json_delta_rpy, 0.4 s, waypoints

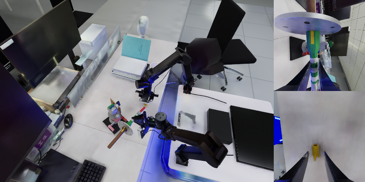R 307 -50 34, 1 24 -97, 100 0 1, 40. L 333 198 171, 98 -3 -20, 19 -20 96, 18. Camera 201 627 1023, 16 -60 -79, -97 -26 0

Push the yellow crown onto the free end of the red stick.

{"right": {"position": {"x": -1.6, "y": 4.9, "z": -20.1}, "rotation": {"roll": 0.0, "pitch": 0.1, "yaw": 0.4}, "grip": 0.47}, "left": {"rotation": {"roll": 0.0, "pitch": -0.1, "yaw": 0.0}, "grip": 0.00}}
